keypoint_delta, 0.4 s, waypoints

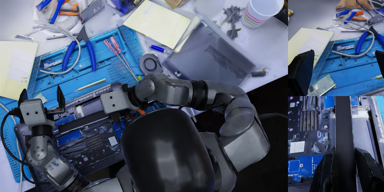R -91 984 110, -67 69 -27, -34 4 94, 22. L -257 936 158, -13 32 94, 99 -1 14, 80. Camera 1032, 0 99 15, 100 0 0

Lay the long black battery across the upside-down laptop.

R481505497496500514508497472 L500500500
